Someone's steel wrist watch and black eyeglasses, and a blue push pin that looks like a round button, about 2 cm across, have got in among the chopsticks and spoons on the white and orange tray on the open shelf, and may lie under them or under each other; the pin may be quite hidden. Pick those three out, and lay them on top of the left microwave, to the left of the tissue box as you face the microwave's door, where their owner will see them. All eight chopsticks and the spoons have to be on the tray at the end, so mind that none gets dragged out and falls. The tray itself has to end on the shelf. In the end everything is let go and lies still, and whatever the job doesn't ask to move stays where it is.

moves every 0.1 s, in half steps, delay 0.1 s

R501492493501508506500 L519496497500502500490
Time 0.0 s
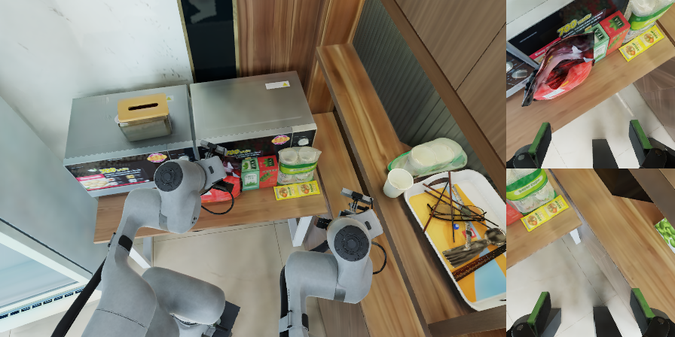C559 R566739344519587545593499464086e532695197 L469740382519587546593499463086e428697237

R502486483502516512500 L535492493499502498490
R503474471505528522493 L563486487497504499484
R504464460506536528493 L586480484495504496493
R506456452506542533491 L602474483495506496486
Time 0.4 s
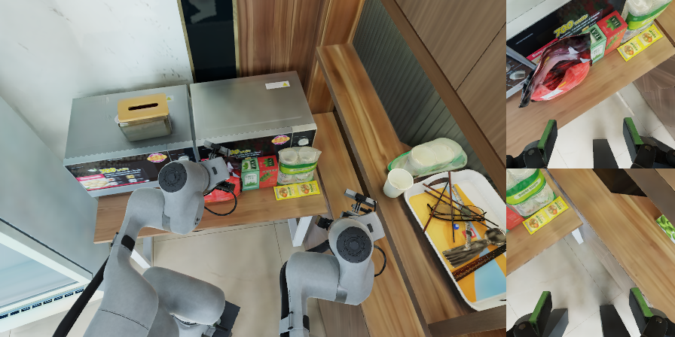C559 R566737342517588545589506455078e531697196 L474739381519587546592500461067e428696238

R507450449505544536500 L606470482494506494493
R507448449505544536494 L608468481494506494486
R505448450505544536500 L607468480493504495493
R503448451505546536495 L607468480493504495487
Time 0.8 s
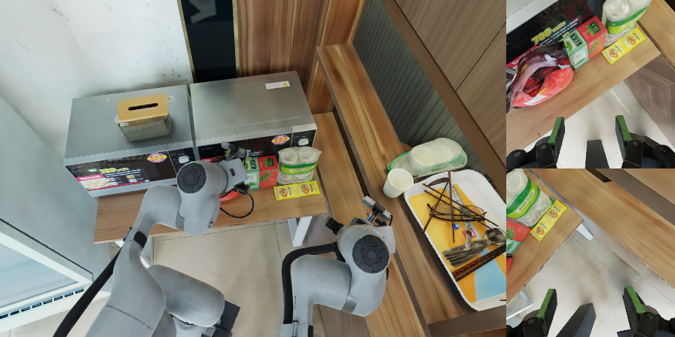C559 R567732335512588546575522438071e527701193 L488736379522587545591499458052e427694240

R503450451506546537500 L606468478493504495493
R502450449504546538495 L606468478493506495486
R502450449504546538500 L606468478491506496493
R500450448504544538494 L607468475491504496487
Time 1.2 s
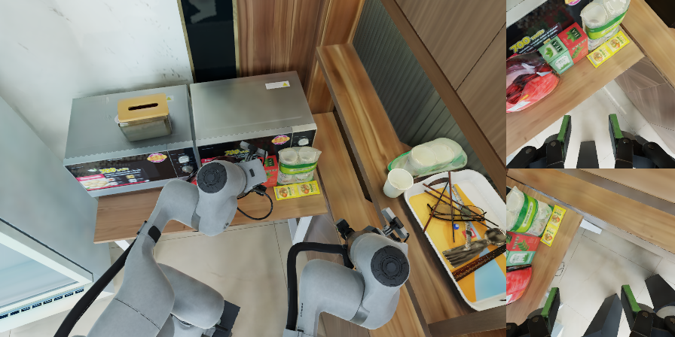C559 R569725328506588547552537423066e521706192 L503732375524587543589497455037e428690245

R500450448506544537500 L607468475491504496493
R500450448506544537494 L608470473491504496485
R499450446506546537500 L608470473491504496490
R499450446506546537500 L608470473491504496488
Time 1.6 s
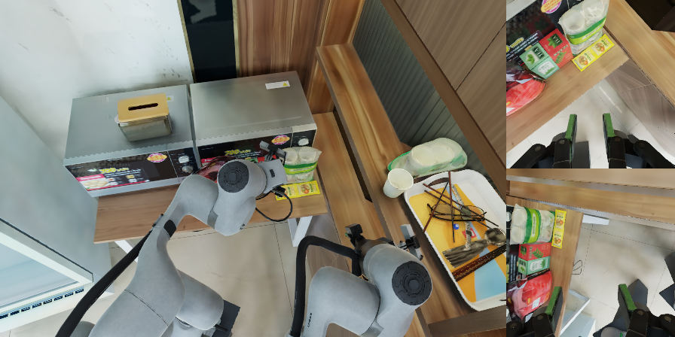C559 R569720322502587549531546417060e517709192 L516729373526587541588496453023e429686249

R499450446506544537500 L608468473491504496495
R499452446506544537500 L607468471491504496500
R499452446507544539500 L607468471491504496500
R497450447507544539500 L606468469491504496500
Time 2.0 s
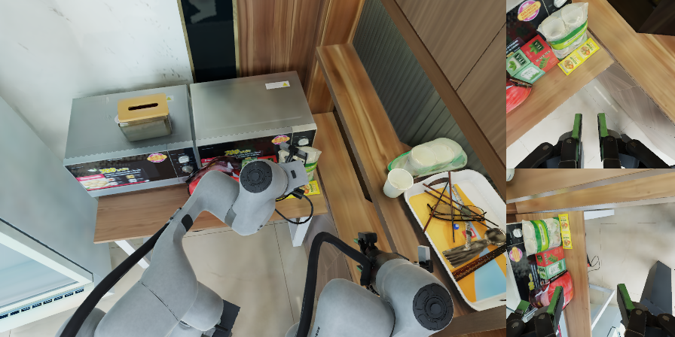C559 R570714315499585552504552415060e511713193 L529726369528587540587494451018e433682254

R497450447507544539500 L606468469491504496500
R497450447506544537500 L605468467491504496500
R497450447506544537500 L605468467491504496500
R497450447507544539500 L605468467491504496500
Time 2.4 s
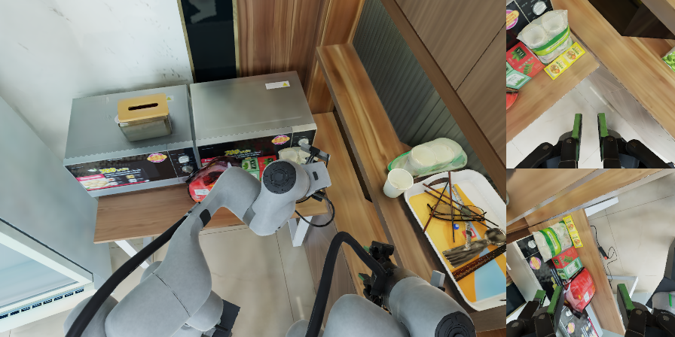C559 R571708308496583556477554419060e505716196 L543722366530587538585493449018e437678259

R497450447505544540500 L607468466491504496500
R497448447505544540500 L607470466491502496500
R498448449505544540500 L607472466492502497500
R496448450507544539500 L606474469492502497500
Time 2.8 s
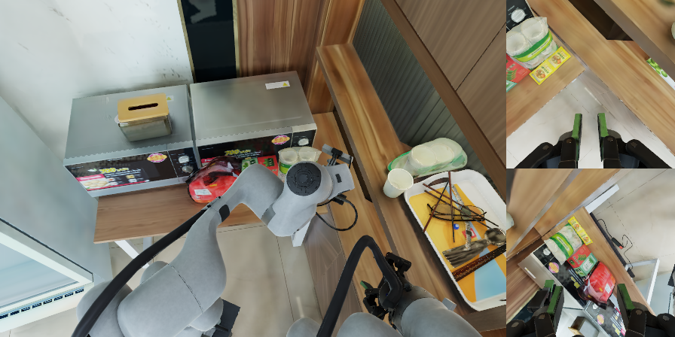C559 R572703301494580560451550429060e500717199 L557719361533587536584491446018e442675264

R496448450507544539500 L603474473495502498500
R495450448507546539500 L598470475
R495450448507546539500 L596466476497500499500
R495450448507544539500 L594464477497500499500
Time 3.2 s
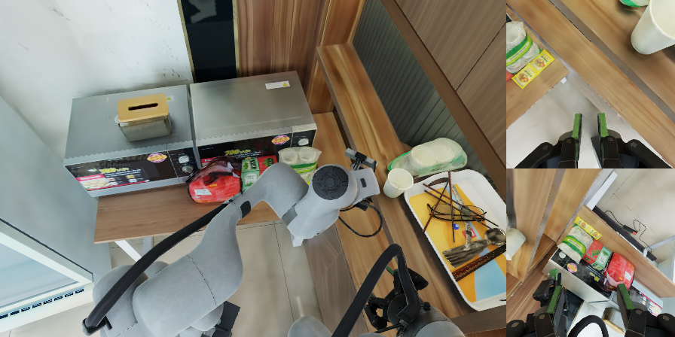C559 R573697294495576565429543444060e495718203 L571717356535587535582489444018e447673270

R493450449507544539500 L594464477496500497500
R493450449509544538500e463486558 L594466477
R493450449509544538500e464484560 L597470478497500499500
R495452448509544538500 L598470475497500499500
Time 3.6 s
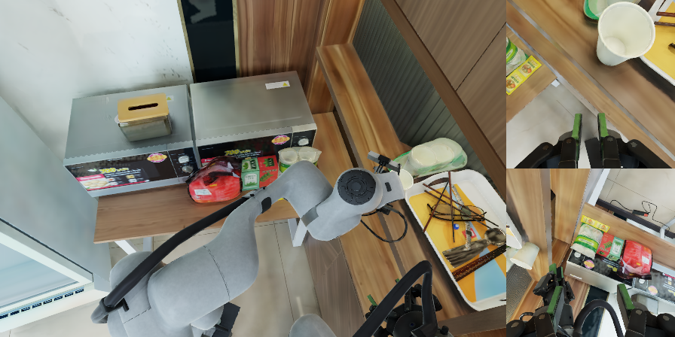C559 R573691287497572569412531463060e491718209 L584713352537586534581487443018e453671276

R495452448509546538500 L600468475498500496500
R494452451509544538500 L597466474498500496500
R494452451509544538500 L596464472497500495500
R495456457507538535500 L596464472497502495500
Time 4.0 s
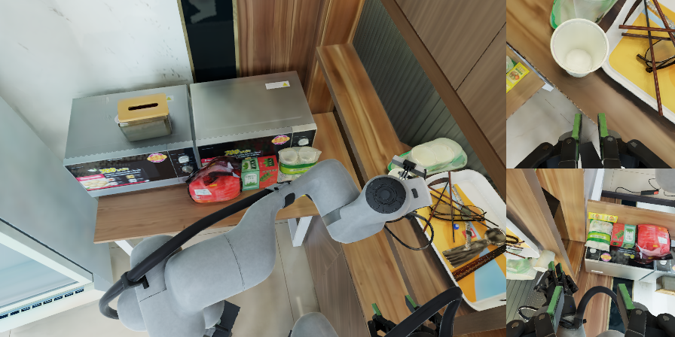C559 R573686280502569572403518486060e486719215 L598710347540585535580487442018e460670284

R497460463506532533500 L592466472497502495500
R497468477504522525500 L571472481
R500474487503514519500 L562476485495498496500
R499480494502506512500 L554478487497498495500
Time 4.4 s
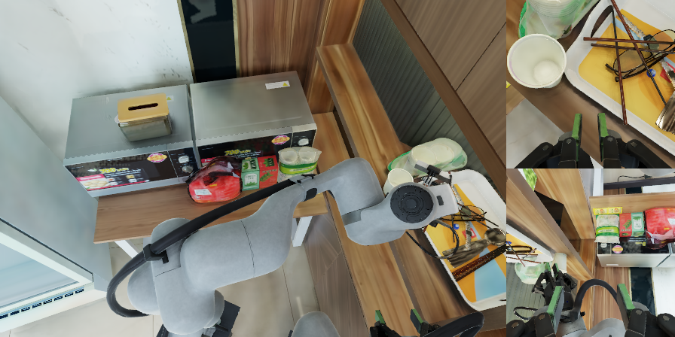C559 R573683276506567574400509500060e484718219 L609708343542584535579485440018e465670293

R498484496501502511500 L550478487
R495486496500500509500 L544480486
R495486496500500509500 L532482488
R498486496501502506500 L529484487496498497500
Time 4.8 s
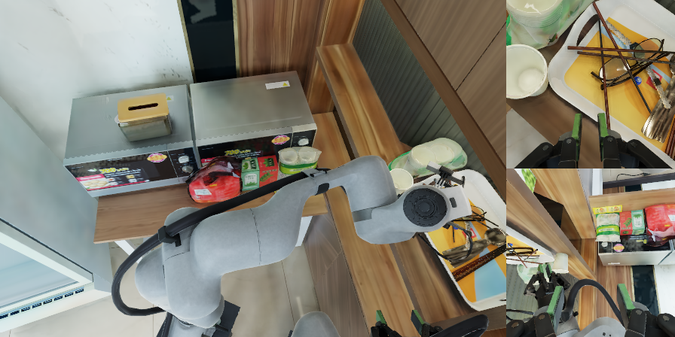C559 R573682275504567574400506500060e484717220 L615706342544583535578484440018e469671299

R501490497 L526484489
R502494499 L523486488
L523486488499498498500
L523486488
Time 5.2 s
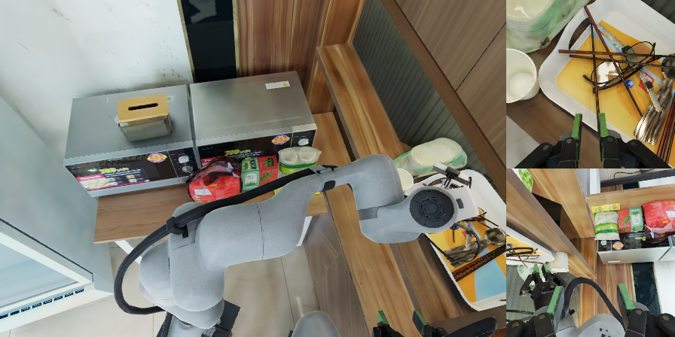C559 R573681275504567574400504502060e485715221 L618705341545582535578483440018e471672302

L523486488
L518488491
L511488492
L507490496
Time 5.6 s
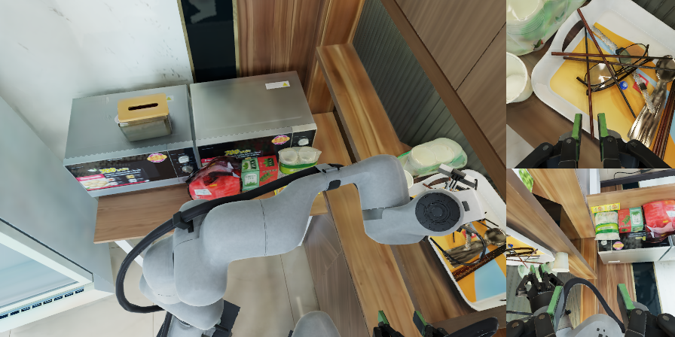C559 R573681275504567574400504502060e485715222 L620705340545582535578483439018e472673304

L503488496
L503488496
L503488496
L503490496
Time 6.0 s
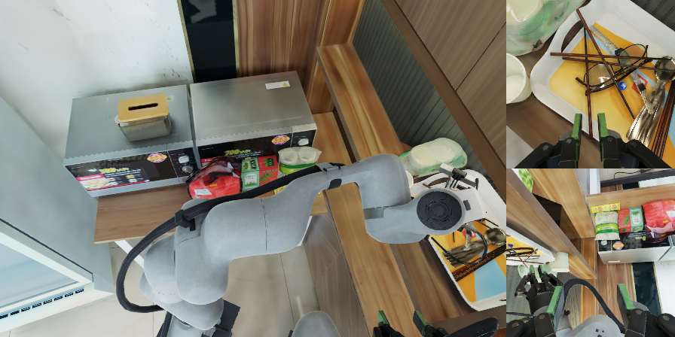C559 R573681275504567574400504502060e485715222 L620704340545582535578483440018e473673305

L503494496
hold
hold
hold
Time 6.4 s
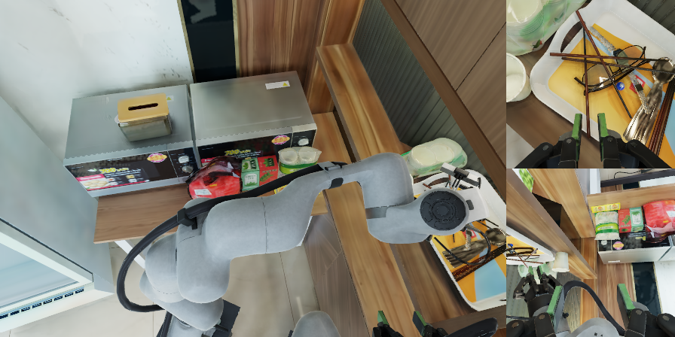C559 R573681275504567574400504502060e485715222 L621704339545582535579483441018e474673306

R501504502
R501504502
R501504502
hold
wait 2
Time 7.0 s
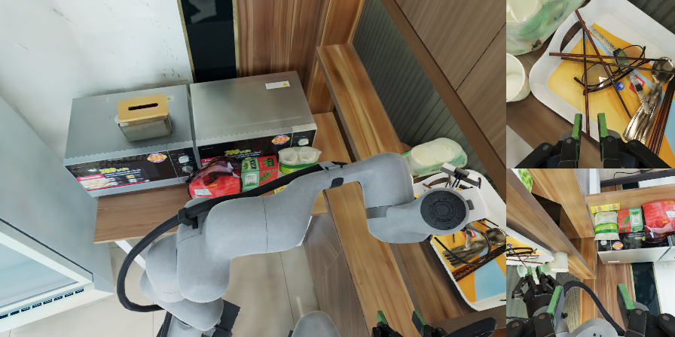C559 R573681275503567574400504501060e485715221 L621704339545582535578483440018e474673306

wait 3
L503514505501502502500
L509528509500502504500
L516546514498502510500
L522562516496500514500
L527564517494500514500
L532560517494500514500
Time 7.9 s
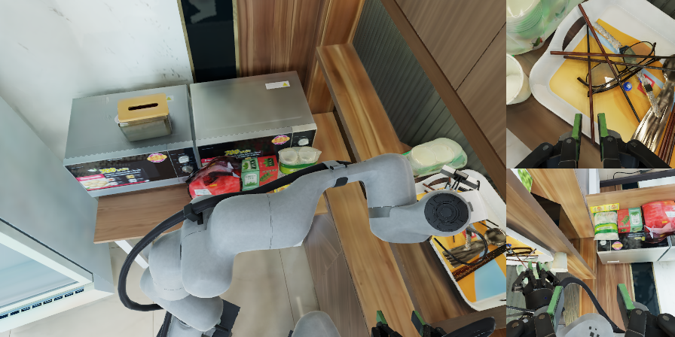C559 R573681275503567574400504501060e485715221 L622712342539585536580489441018e478675310

L529550516495502512500
L526542511494502510500
L520532508494502506500
L517524507
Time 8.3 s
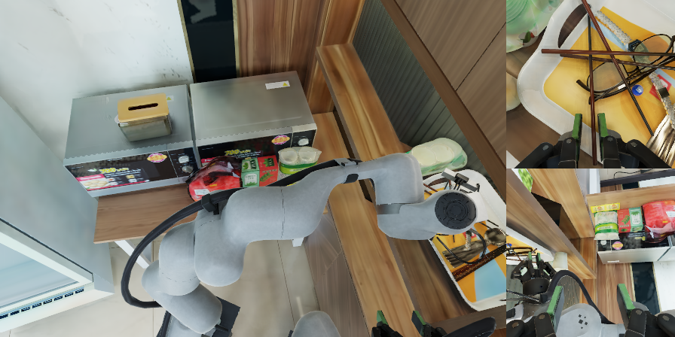C559 R573681275504567574400504501060e485715221 L625718343535587534580491440018e482678315

L512514505
L508506503
L505500502
L505498502
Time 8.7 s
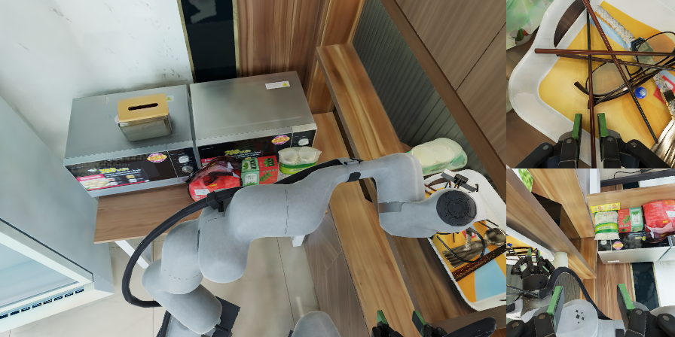C559 R573681275504567574400504501060e485715221 L625720344534588533580491440018e484679316

L505498502
L504498500
L504500500
L503504501
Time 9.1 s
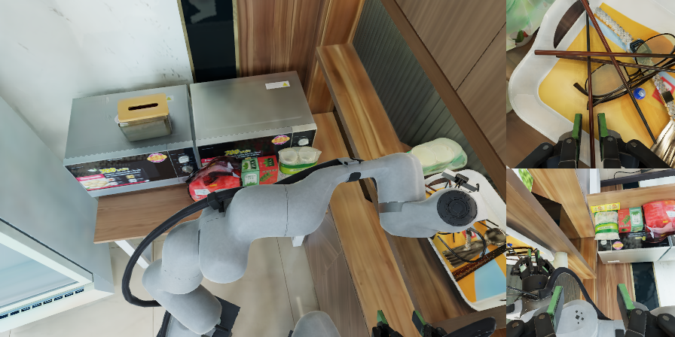C559 R573681275504567574400504501060e485715221 L626720344535588533580491440018e484679316

L504506503501500502482
L504506503501500502482
L503504501501500502485
L500502500498500501494
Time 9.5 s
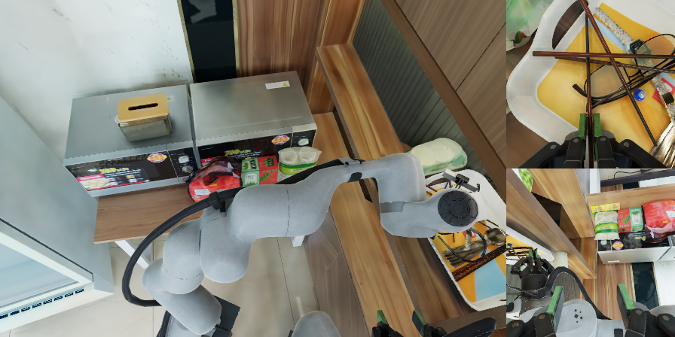C559 R573681275504567574400504501060e485715221 L626720344534588533580491440005e485680316

L498502501498500501495
L498502501500500500495
L495494498496500505495
L493484495492500506495
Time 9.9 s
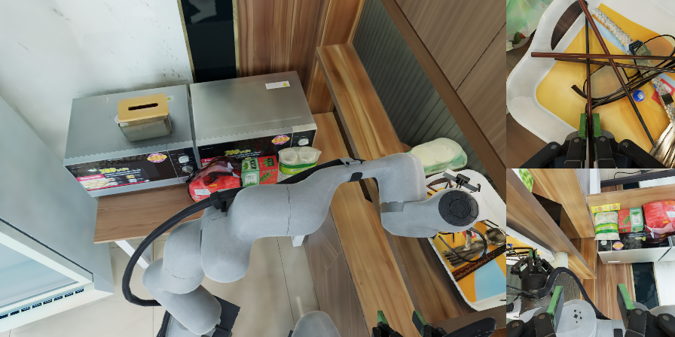C559 R573681275504567574400504501060e485715221 L626720344534588533580492440005e485680316

L488476486489500508495
L486470478485502510495
L480472467485504510495
L479476459486504507495
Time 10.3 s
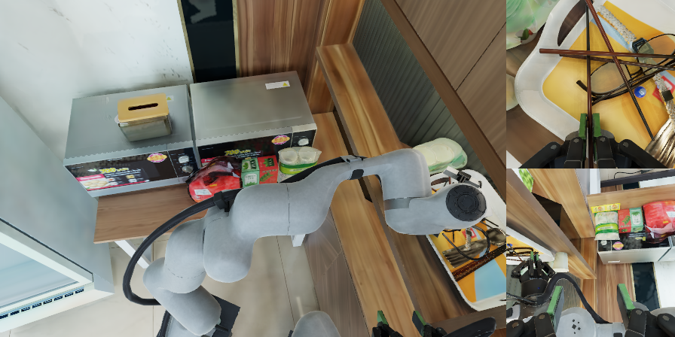C559 R573681275504567574400504501060e485715221 L624717343529591531582493442005e486681316

L476482454490506503495
L472486451494506501495
L462488450
L451490451
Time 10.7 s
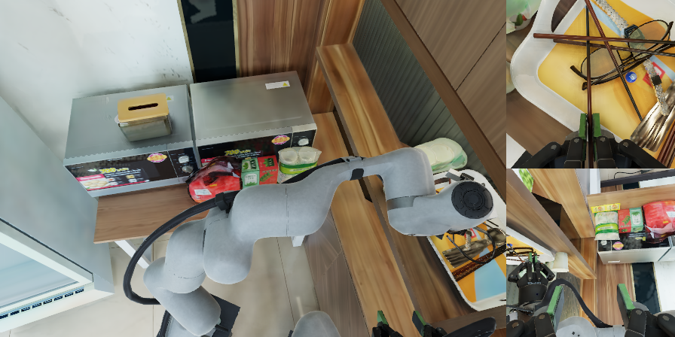C559 R573681275504567574400504501060e485715221 L623714336529592526581490442005e486680315

L444494455504502500495
L445496459506502499495
L451500467508500498495
L457504475506500499495
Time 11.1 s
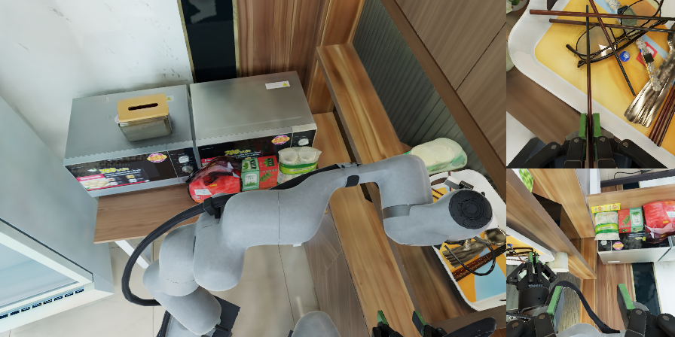C559 R573681275504567574400504501060e485715221 L618712329529592525580490441005e481677311

L463508481506500499495
L469510485
L473510487
L473508487
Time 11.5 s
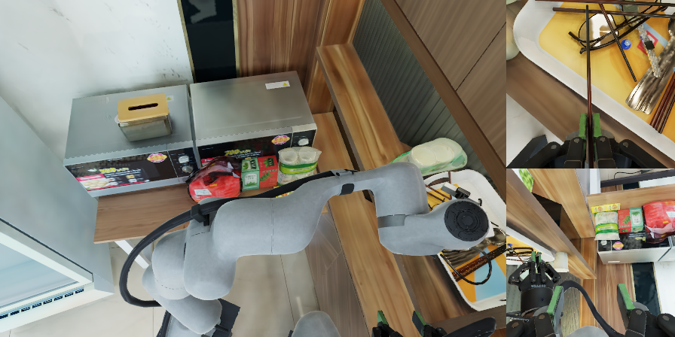C559 R573681275504567574400504501060e485715221 L615712326529592527581492441005e477674306

L475508486505502497495
L477508492
L479508495
L484510499
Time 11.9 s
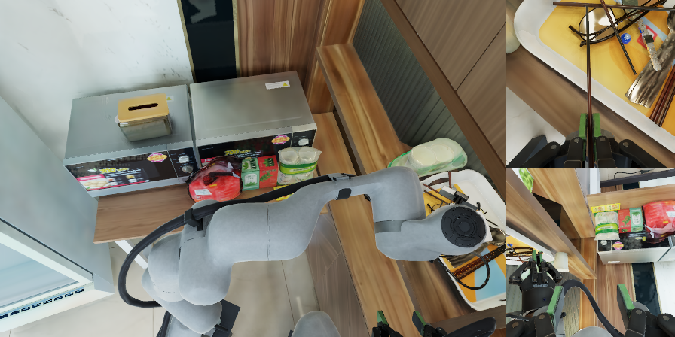C559 R573681275504567574400504501060e485715221 L613711324530591528580492441005e475673304

L488510502
L488510502
L490510503
L488510502
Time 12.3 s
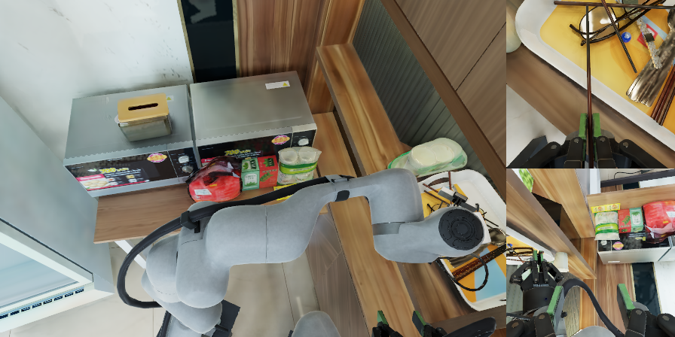C559 R573681275504567574400504501060e485715221 L613712324530591528580491441005e474673303

L491508500
L495504498
hold
hold
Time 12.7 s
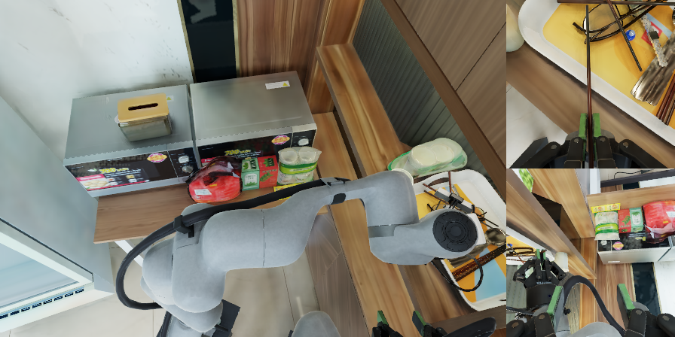C559 R573681275504567574400504501060e485715221 L611713325530591529580492440005e472672301

hold
hold
hold
hold
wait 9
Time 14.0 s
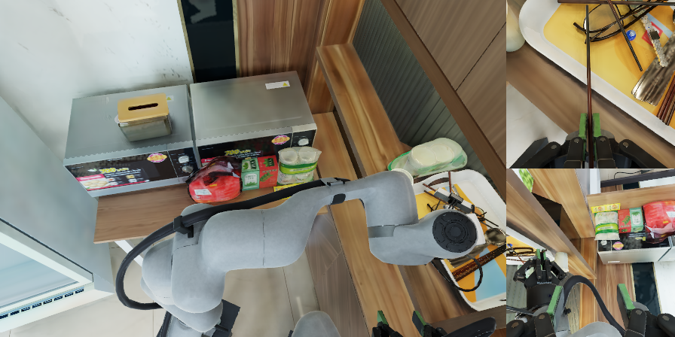C559 R573681275504567574400504501060e485715221 L611713325530591529580492441005e472672301

hold
hold
hold
hold
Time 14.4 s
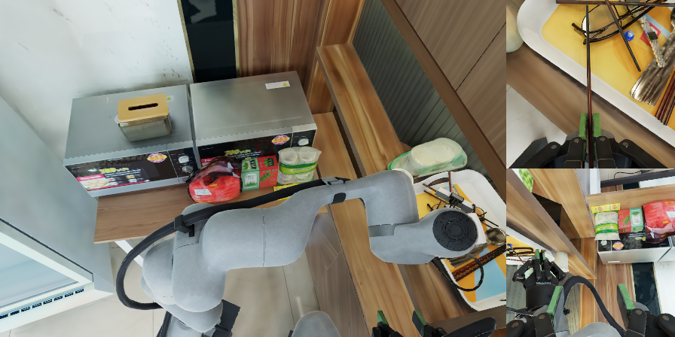C559 R573681275504567574400504501060e485715221 L612713325531591528580492440005e473672302

hold
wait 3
L501498486502506495495
L506496469503512489495
L516494449503522485495
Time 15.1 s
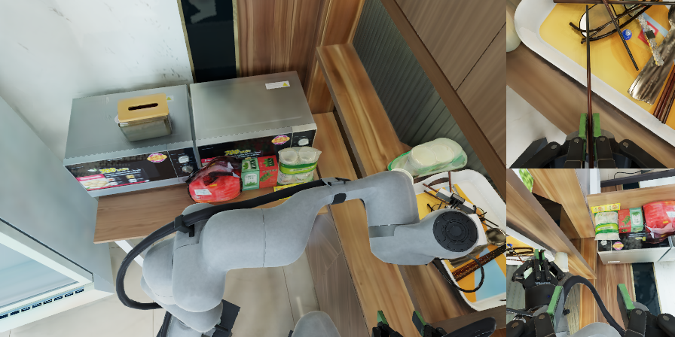C559 R573681275504567574400504501060e485715221 L613712323533591526578490438005e472672301

L516496437506528481495
L520502431506534481495
L523506432505538484495
L533512442502536487495
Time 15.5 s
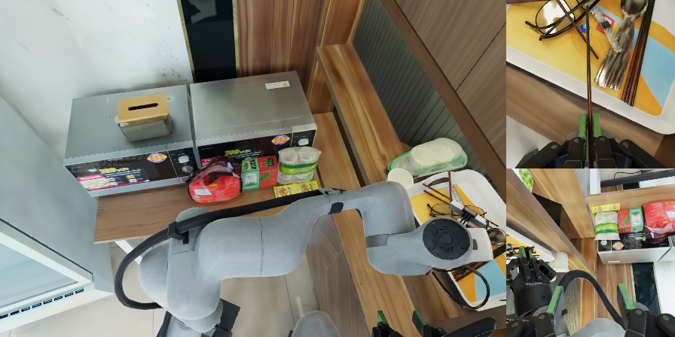C559 R573681275504567574400504501060e485715221 L619711311545587518564482425005e471672298

L542516451501534488495
L557520467500526491495
L571524476498522492495
L586526491498516492495
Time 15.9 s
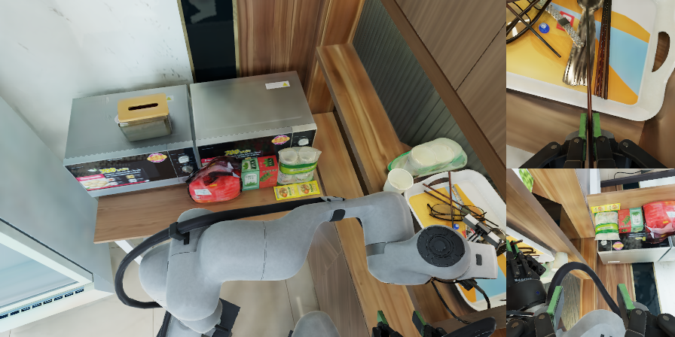C559 R573681275504567574400504501060e485715221 L625712305551585512552481417005e473673300

L596524501496514493495
L598524514496508493495
L597526521496502493495
L586528522496500493495
